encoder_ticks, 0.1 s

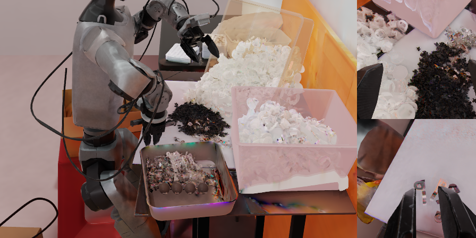R joints -61 -81 92 -55 12 36 38, 107 -122 31, -14 26 -96, 89 46 0, 16. L joints -17 62 21 -42 -64 72 -29, 258 119 170, 52 -67 -53, -78 -62 2, 69. Camera 189 -1215 698, -1 88 -48, 100 1 0
1358,1130,3097,1426,2188,2461,2479,16,1856,2758,2290,1571,1316,2864,1718,69

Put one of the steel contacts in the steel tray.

1361,1121,3115,1442,2155,2412,2495,15,1856,2758,2290,1571,1316,2864,1718,71
